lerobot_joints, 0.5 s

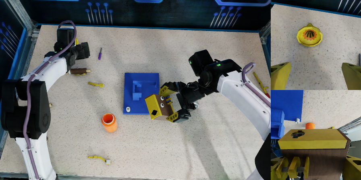R joints 21 106 85 -65 -49 94, 290 -64 155, -23 73 -65, -95 -31 0, 76. L joints -1 126 90 -9 -10 -10, 578 320 66, 69 16 -70, 22 -98 0, 82. Camera 34 34 826, 43 1 -90, 4 -100 1
{"right_j1.pos": 20.6, "right_j2.pos": 106.3, "right_j3.pos": 84.6, "right_j4.pos": -64.9, "right_j5.pos": -49.0, "right_j6.pos": 94.0, "right_grip.pos": 82, "left_j1.pos": -1.2, "left_j2.pos": 125.9, "left_j3.pos": 89.7, "left_j4.pos": -8.8, "left_j5.pos": -9.9, "left_j6.pos": -10.4, "left_grip.pos": 89}

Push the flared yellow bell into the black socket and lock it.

{"right_j1.pos": 20.6, "right_j2.pos": 106.2, "right_j3.pos": 84.6, "right_j4.pos": -64.9, "right_j5.pos": -49.0, "right_j6.pos": 94.0, "right_grip.pos": 38, "left_j1.pos": -0.2, "left_j2.pos": 129.6, "left_j3.pos": 92.0, "left_j4.pos": -0.6, "left_j5.pos": -13.7, "left_j6.pos": -11.8, "left_grip.pos": 89}
